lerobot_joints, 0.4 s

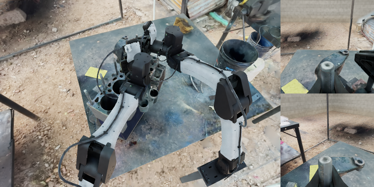R joints 8 121 101 18 -36 -2, 598 -123 298, 72 69 -4, 70 -72 1, 8. L joints -45 138 128 6 -46 -3, 552 -68 297, 100 2 -5, 2 -100 1, 8. Camera 47 69 773, 50 -20 -84, -37 -93 0
{"right_j1.pos": 8.3, "right_j2.pos": 121.3, "right_j3.pos": 100.7, "right_j4.pos": 17.6, "right_j5.pos": -35.7, "right_j6.pos": -2.3, "right_grip.pos": 8, "left_j1.pos": -45.0, "left_j2.pos": 137.8, "left_j3.pos": 128.4, "left_j4.pos": 5.9, "left_j5.pos": -46.2, "left_j6.pos": -3.4, "left_grip.pos": 8}

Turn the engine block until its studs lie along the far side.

{"right_j1.pos": 5.7, "right_j2.pos": 115.2, "right_j3.pos": 95.1, "right_j4.pos": 18.5, "right_j5.pos": -38.0, "right_j6.pos": -2.0, "right_grip.pos": 0, "left_j1.pos": -47.4, "left_j2.pos": 134.9, "left_j3.pos": 126.5, "left_j4.pos": 7.0, "left_j5.pos": -45.6, "left_j6.pos": -2.7, "left_grip.pos": 0}
